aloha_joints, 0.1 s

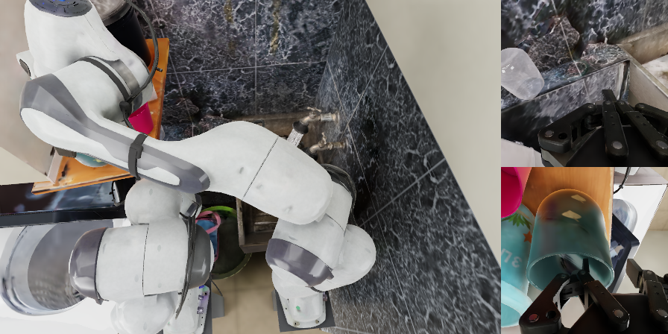R joints 9 0 47 -78 16 101 -34, 288 337 811, 0 47 -88, -100 1 1, 54. L joints 49 -20 -52 -166 -152 139 -19, 461 212 363, 86 -19 -48, -31 -93 -20, 1. Camera -83 -37 1313, 47 -3 -88, -9 -100 -1
[0.862, -0.352, -0.899, -2.895, -2.644, 2.425, -0.329, 0.01, 0.164, 0.002, 0.826, -1.360, 0.274, 1.764, -0.590, 0.61]

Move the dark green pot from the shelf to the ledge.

[0.862, -0.352, -0.899, -2.895, -2.644, 2.425, -0.329, 0.00, 0.172, 0.001, 0.834, -1.382, 0.270, 1.797, -0.588, 0.60]
